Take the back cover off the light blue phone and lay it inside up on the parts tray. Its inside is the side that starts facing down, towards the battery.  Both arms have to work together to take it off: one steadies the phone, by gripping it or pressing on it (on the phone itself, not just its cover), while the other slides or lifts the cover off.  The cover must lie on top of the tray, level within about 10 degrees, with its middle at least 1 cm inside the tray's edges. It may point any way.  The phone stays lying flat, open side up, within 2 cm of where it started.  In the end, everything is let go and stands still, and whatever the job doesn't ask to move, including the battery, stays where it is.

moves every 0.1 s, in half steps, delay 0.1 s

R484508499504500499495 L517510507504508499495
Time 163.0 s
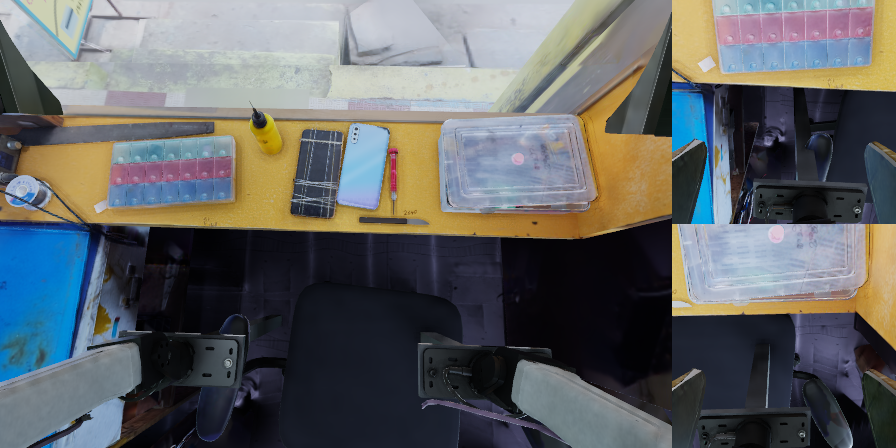C578 R572570286504588547600498494087 L422568293499588548600501499087

R470518499510500500495 L534520513509516499495
R450526498517500500490 L557530521514528500490
R442518497526502499491 L570524527523536498490
R455502502528506498494 L560508526528532498490
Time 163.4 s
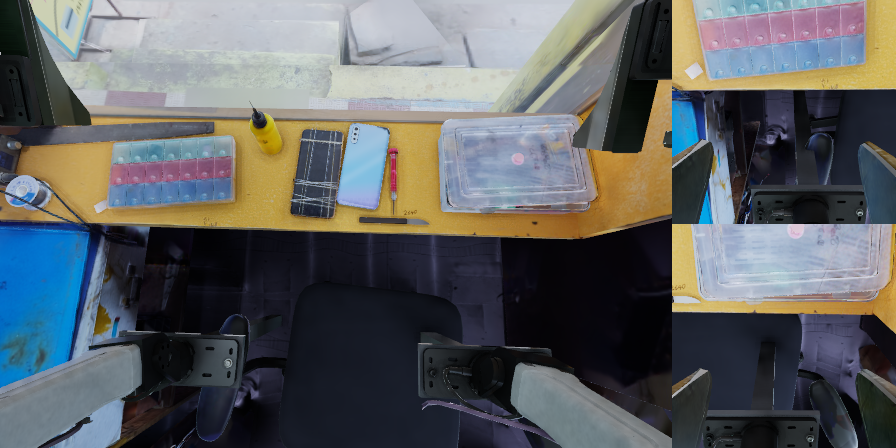C578 R565577285501588547600500499076 L428576294504588547599501490075

R458504510530508498491 L562506532529532497490
R458514517530510498492 L568510538531536495490
R465514512525508497495 L562508532525532494490
R462510515529510499491 L567512533527536493490
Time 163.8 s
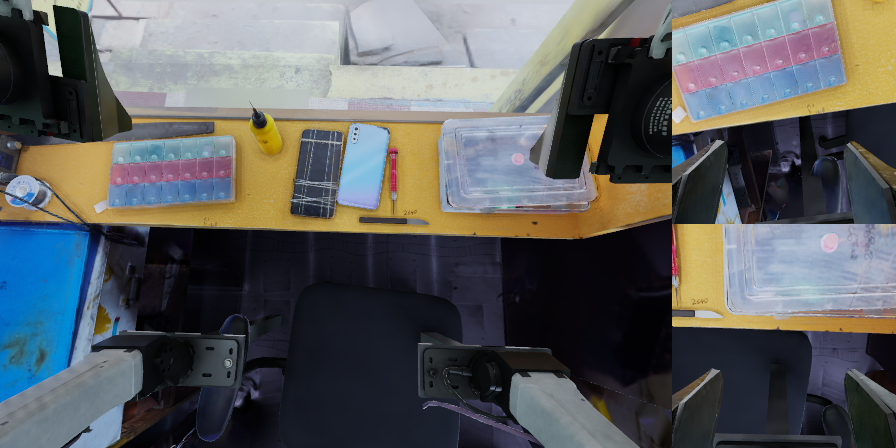C578 R555582284500584554600499501067 L437582297512584553597502475061

R461510520533512499495 L571510538531538493490
R469510515529512499495 L565506530527534493490
R464510518530510501490 L570506534530536494490
R463510524533512501495 L574506539531538493490
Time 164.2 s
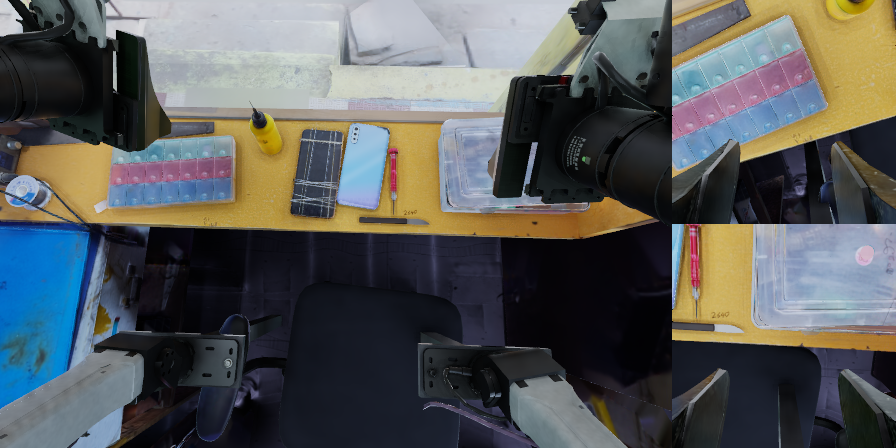C578 R548587285501579562600498501056 L445587301521580557592503461046

R472508520530512501494 L565506530527534493490
R465510520531510503490 L569506532529538492490
R464510525534512503495 L572506537533540491490
R472506522531512503495 L566504532529536492490
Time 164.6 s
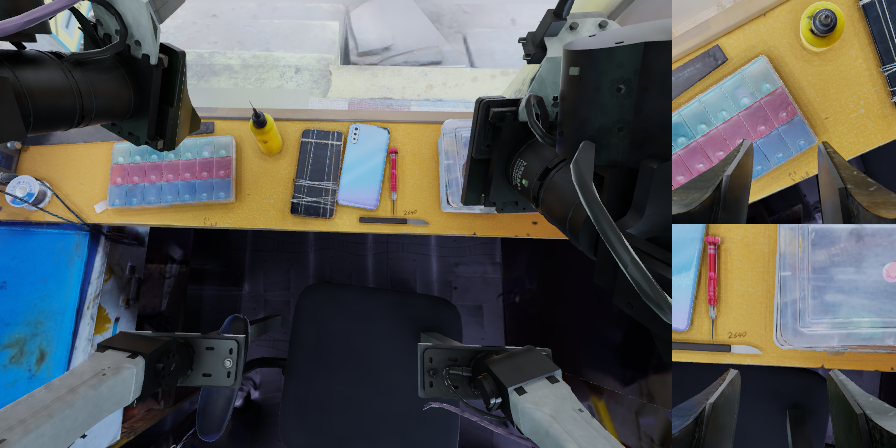C578 R541594285501573568600497501045 L454594305531575558585506447032

R466508524532510504494 L572504533530538491490
R465508530535512505495 L578504538533540491490
R472504527532512504500 L568508531527536493490
R466508529533512506500 L573514532526540492490
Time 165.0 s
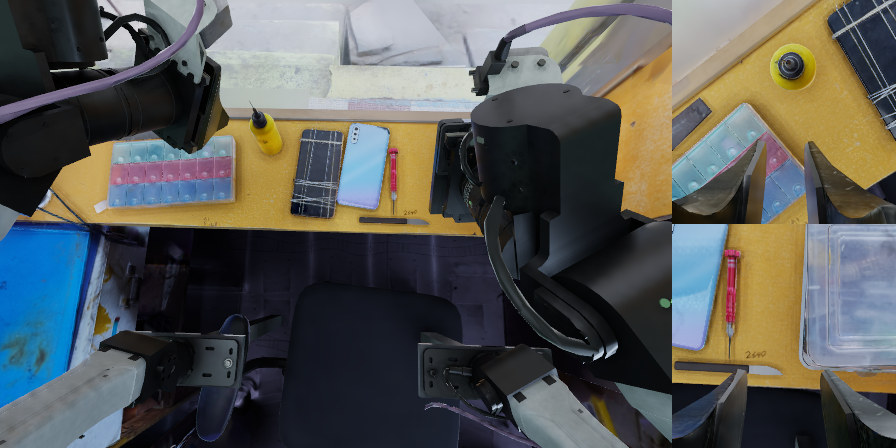C578 R534601286501568574600495503041 L463599307542569559575510435017

R464508532536512506500 L577520536526542492491
R471508528532512507500 L571518531524538493493
R465510530532510507500 L574522529524540493495
R462514536533512509500 L579520533529542492495
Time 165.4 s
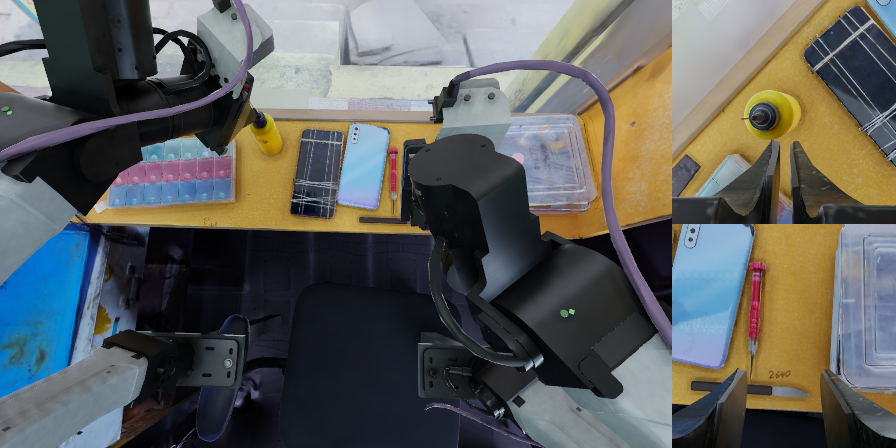C578 R528606288501560580600496503041 L470604311550565557566514426004

R469516532529510507500 L569514529526538492500
R466520531529510507500 L574522526526540492500
R464516535533510509500 L578522528528542490500
R467510533530510508500 L570516524526538492500
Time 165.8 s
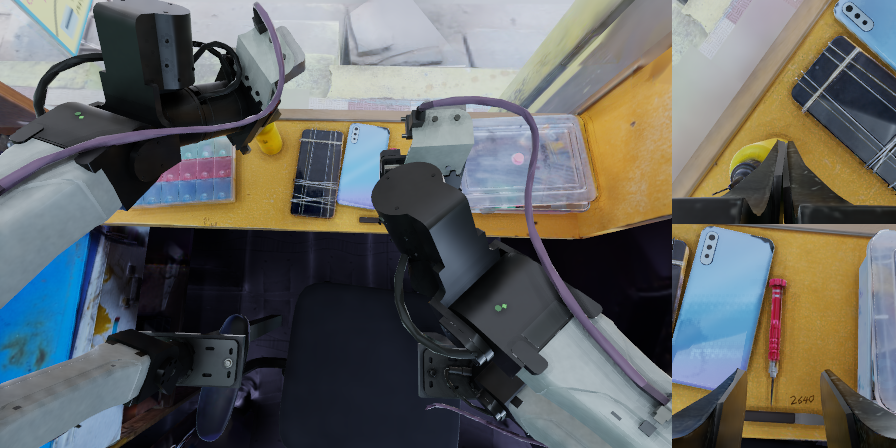C578 R522614290501552586600495502041 L480611315561559553552520417000

R466516531527510508500 L572524523524540493500
R465516537529510509500 L575524523528544490500
R469512532526508509500 L567520522525538490500
R473514528520508508500 L566526517519530492500
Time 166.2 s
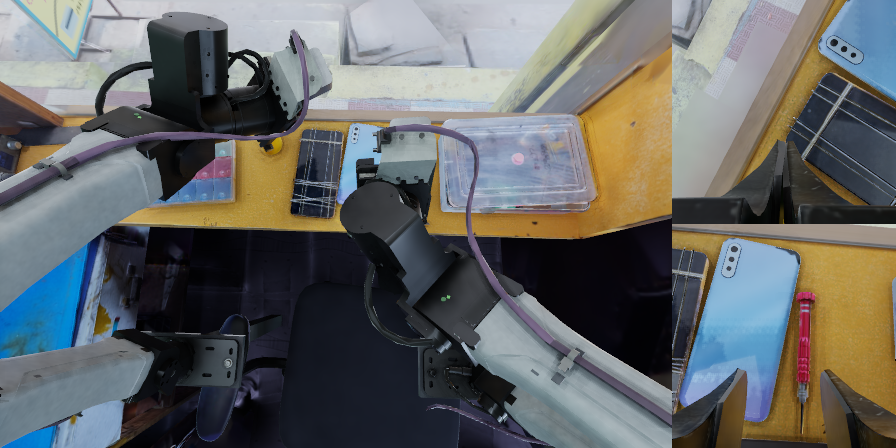C578 R517620293501546589600495502041 L487618318568555548541525412000

R476502529519508509500 L565520516514520492500
R477504526516508509500 L565520516513516494500
R483506521512508506500 L558518516510512493500
R487502516510508508500 L545506519511508492500
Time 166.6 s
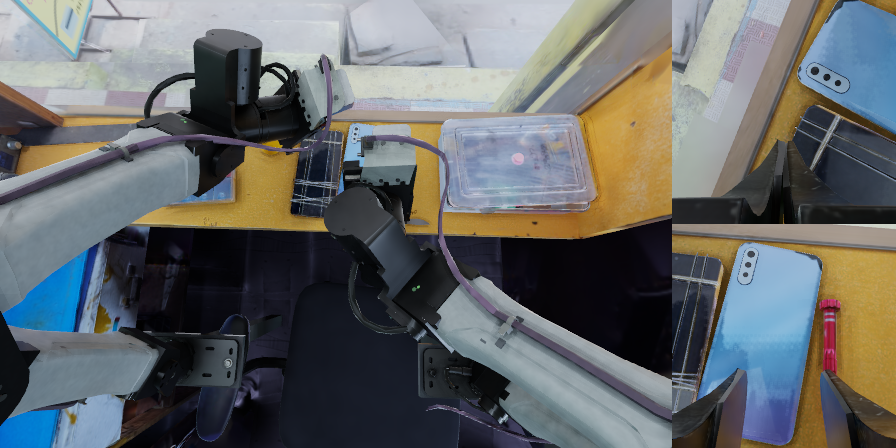C578 R512625296501542591600496501041 L496626319573554542532527409000

R490500514509506506500 L538498522511506492500
R490498514509506506500 L533494523510504493500
R492498513509506506500 L529494521508502494500
R494498512508506504500 L529494521508502494500
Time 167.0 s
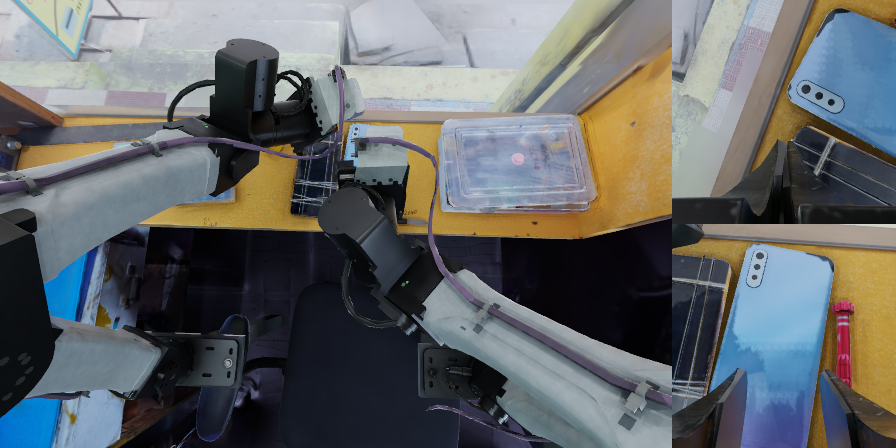C578 R511627297501542591600496501041 L499629320574553541531528409000

R495496511508506504500 L528490522508502494500
R495498511508506504500 L529490524508500494500
R495498511505506504500 L526490523508500494500
R497496510505506504500 L522486521508500494500
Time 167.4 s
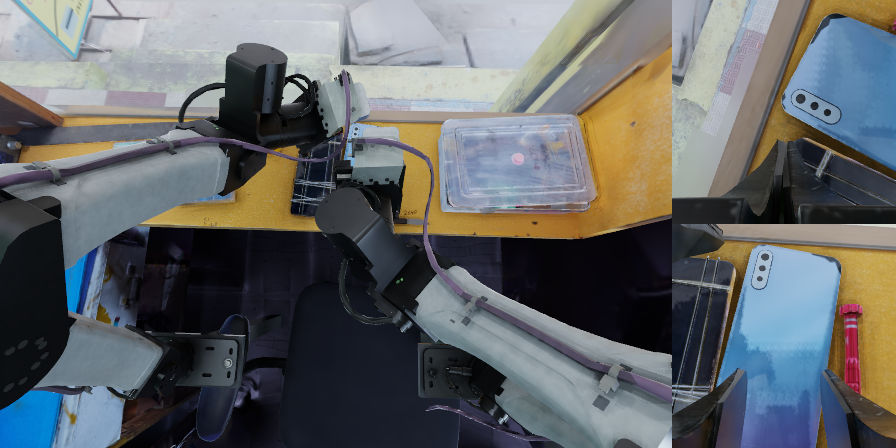C578 R510629298501541591600497501041 L501631320575552541530529409000

R499490508505506504500 L518484519507498495500
R499488508506506505500 L515480519507498495500
R499488508506506505500 L517480517507500495500
R499486508508506504500 L515480519507500495500
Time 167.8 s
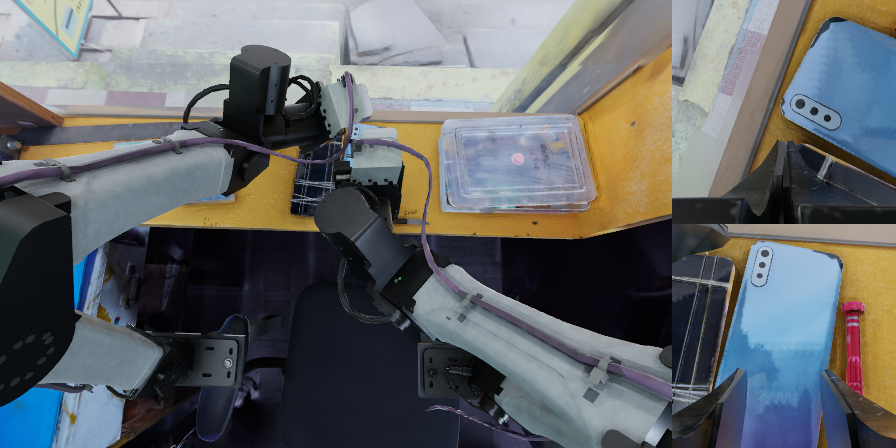C578 R510629298501541591600497500041 L501632320574552541530529409000

R499488506507506503500 L515480519507500495500
R498492504504504502500 L512484514505500497500
R498494504 L507494507
R498496504 L504500502
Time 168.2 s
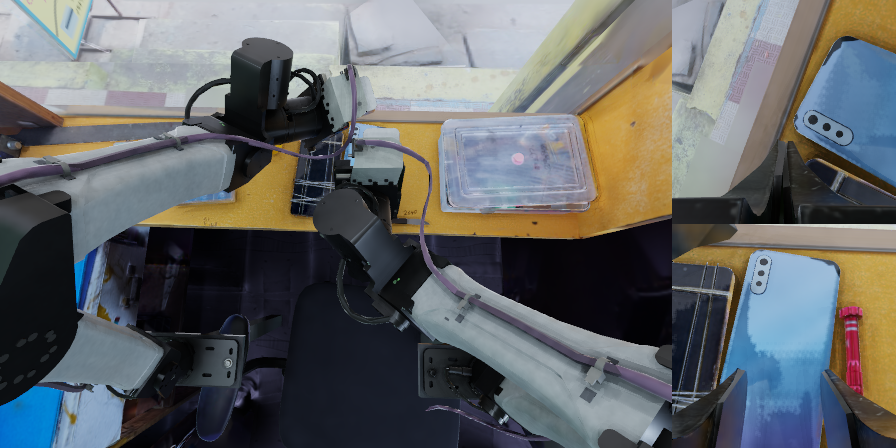C578 R510628298502539592600498498041 L503629323576550543531531410000

R498496504
R498496504
R498494504
R497496502
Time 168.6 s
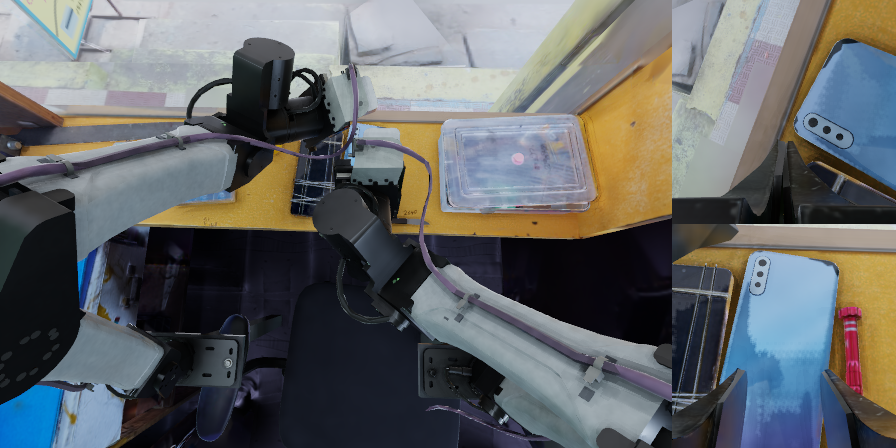C578 R510628299503539592600498498041 L503629323575550543531531410000

hold
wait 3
R500506500 L510502500
R501512502 L520502501502500499500
R500522503 L536506502
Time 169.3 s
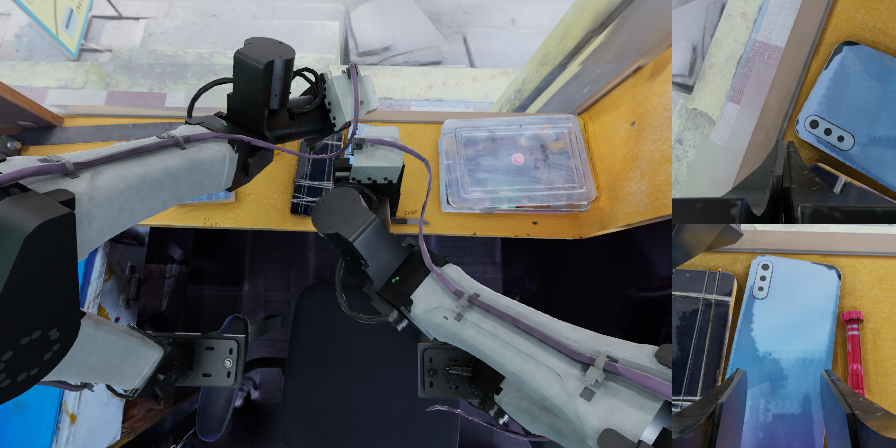C578 R510628299503539592600498498041 L504629323576550543531531410000

R499528506 L544508501503500498500
R499528506 L545508505
R501526504 L542506507503500498500
R503520505 L532504511
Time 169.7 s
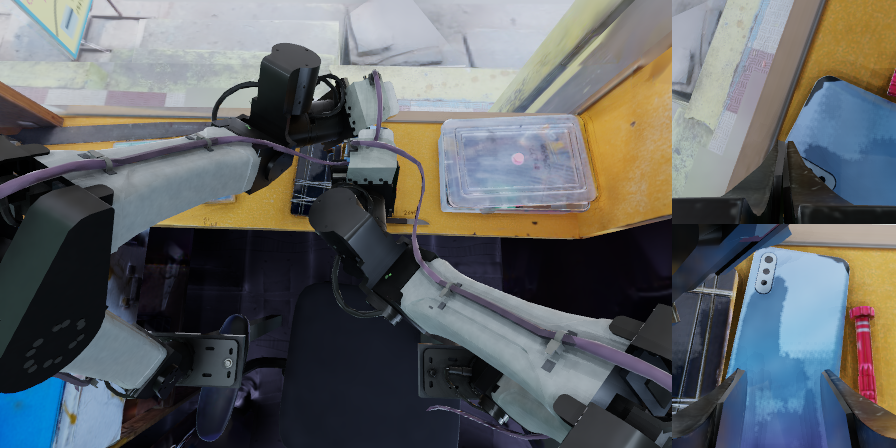C578 R508632300503539592600498498041 L512631322577549542529532410000

R506520505 L524504510
R508522504 L517506507
R507522503 L515508507
R506520501 L512508506
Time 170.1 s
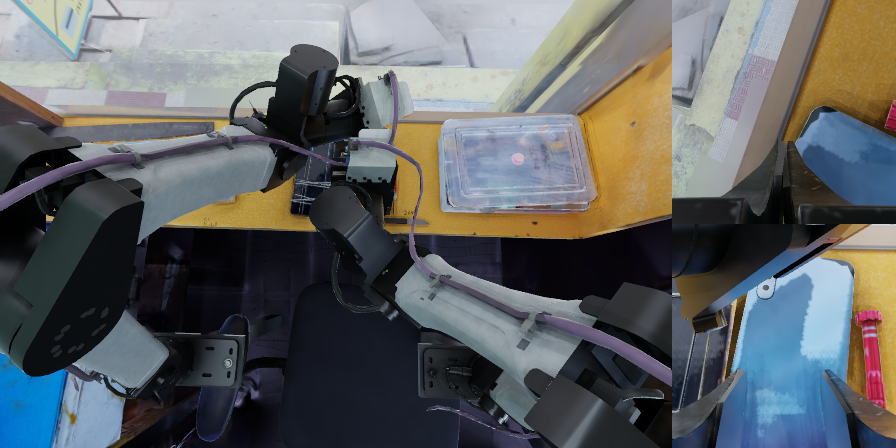C578 R508633302503538593600500497041 L516632323577548542529532410000

R506520501 L509508506
R506522501 L508508504
R504524499 L505508504
R503524498498496497500 L504508502
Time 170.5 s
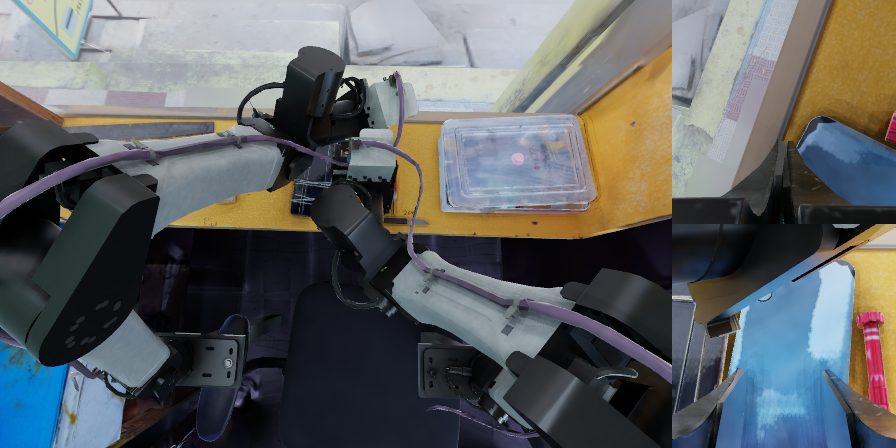C578 R509635302504537593600500496041 L517633324577548542529532410000

R504518495498494497500 L501504502
R504514495496494498500
R505512494496494498500
R506514491495494496500
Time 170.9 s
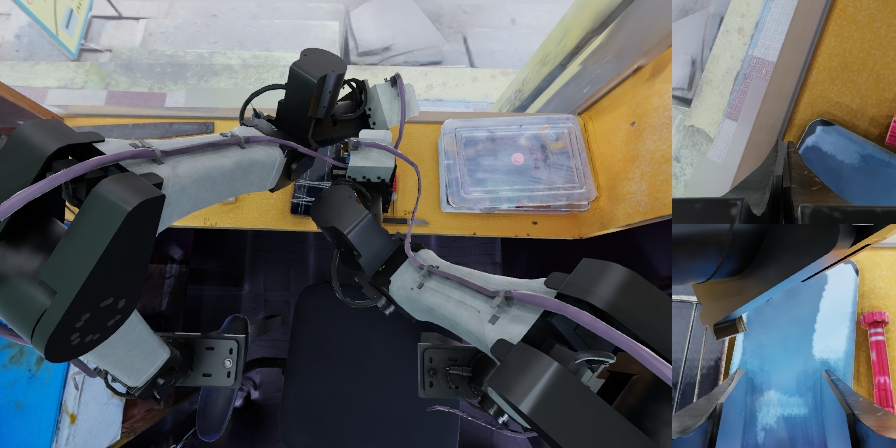C578 R508636303504537593600500496041 L518634324577548543530532410000

R506514491495494496500
R506514491495496496500
R504512492497496495500
R504506495 L499504498
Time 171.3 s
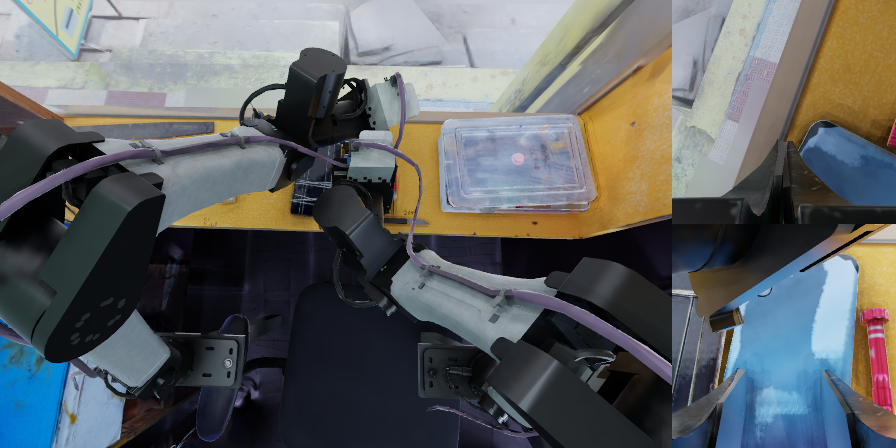C578 R509637302503538592600499497041 L518634324577548543530533410000

R502504496 L499506498
L499504498
L499504498
hold
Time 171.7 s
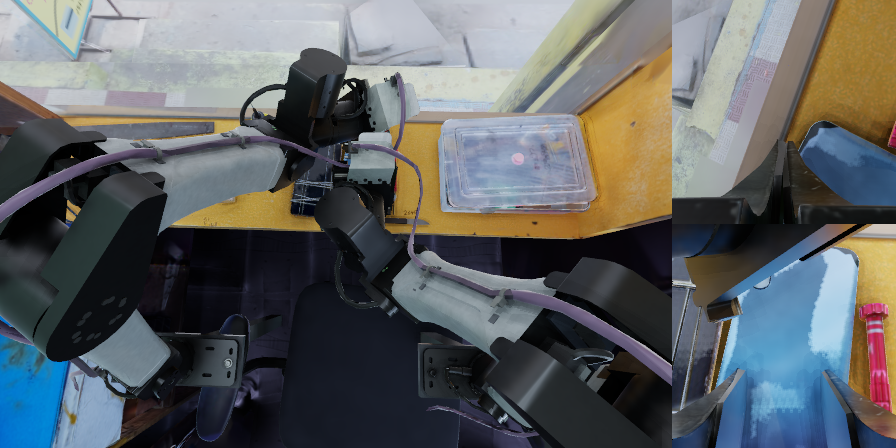C578 R509637302502539592600498498041 L518634324577548543530533410000

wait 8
R500502500
R500504500
R500506500 L499504498
R500508497 L499506498
R500508493497500500500 L499508498
R502508489496498498500 L499510498
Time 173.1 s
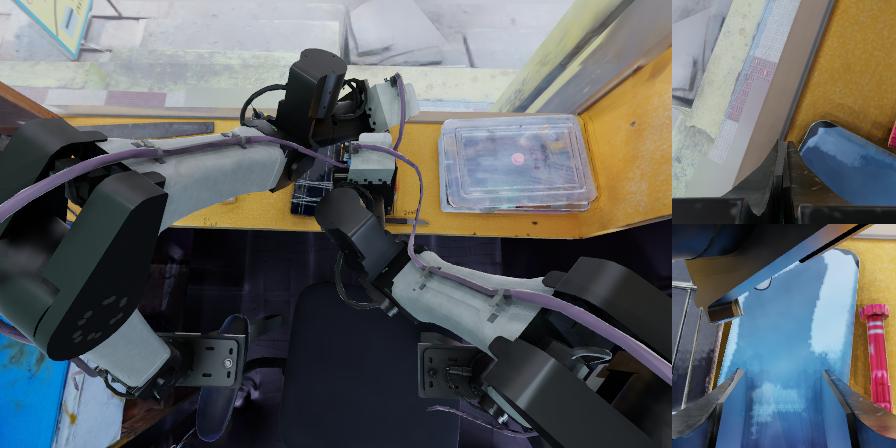C578 R509637302502538592600499498041 L518634324577548543530533410000

R500508483 L499512498
R499508478496496498500 L498514497498500501500
R503508476496496498500 L498516497
R504508475495496496500 L498516497497500502500
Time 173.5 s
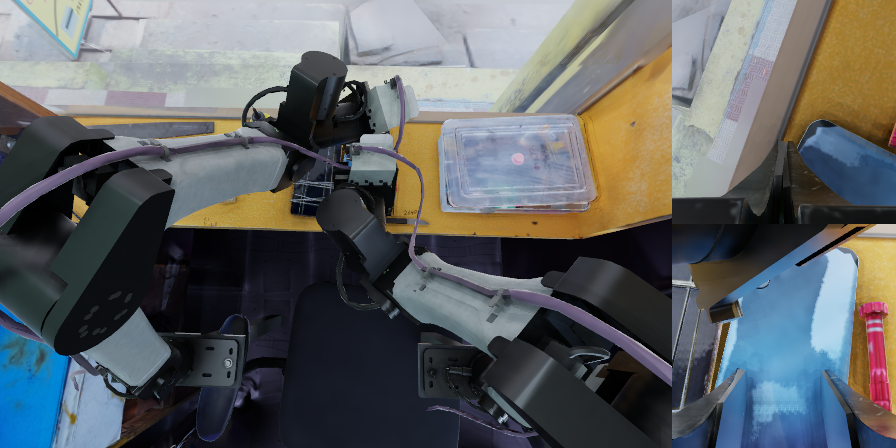C578 R509637301502538593600499499041 L518636324576548543530532410000

R503508476495496496500 L498516497
R502508479495496496500 L498514497
R502508482495496496500 L498510497
R502508482494498495500 L498508497
